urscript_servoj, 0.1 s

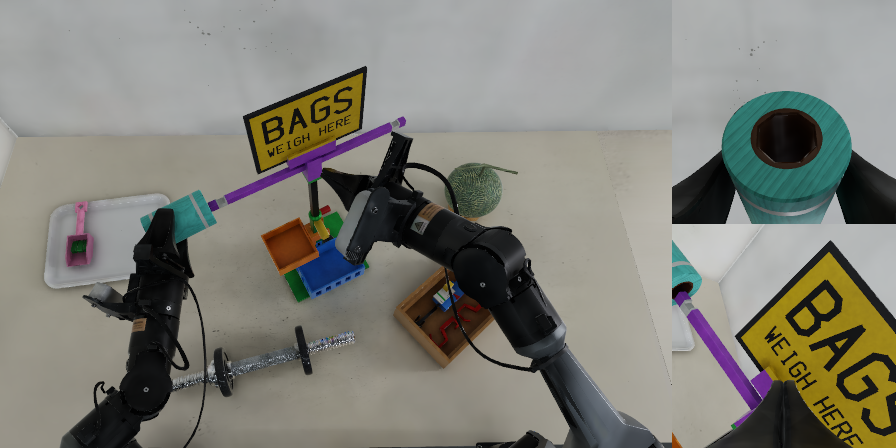R joints 34 80 -93 30 35 -71, 332 -12 485, 64 72 -26, 67 -35 66, 0. L joints -41 53 -37 -75 -41 -21, 312 218 386, 100 -3 0, 0 2 100, 54. Camera -2 -7 1046, 43 -1 -90, -2 -100 0
servoj([0.5858, 1.3877, -1.6189, 0.5188, 0.6155, -1.2321]) # right
rq_move(255) # right
servoj([-0.7104, 0.9293, -0.6455, -1.3035, -0.7147, -0.3616]) # left
rq_move(124) # left

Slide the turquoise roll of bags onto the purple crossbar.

servoj([-0.7216, 0.9557, -0.6600, -1.3134, -0.7058, -0.3496]) # left
rq_move(223) # left
